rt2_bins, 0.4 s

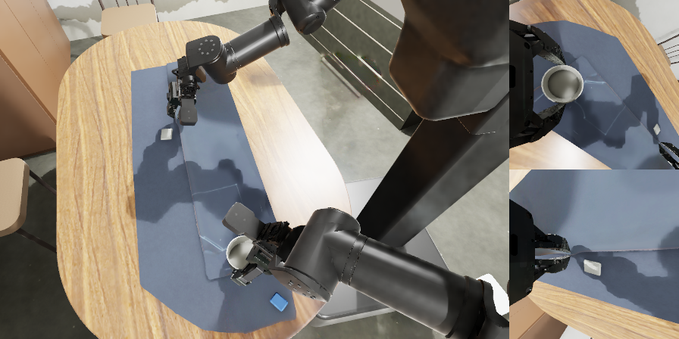R 533 -382 28, 32 -32 -89, 95 10 31, 9. L 373 155 27, 35 -30 -89, -63 -77 1, 87. Camera 390 397 749, -10 -57 -82, -99 17 1

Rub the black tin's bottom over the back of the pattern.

0 128 128 128 128 128 128 255 126 138 129 128 128 128 130
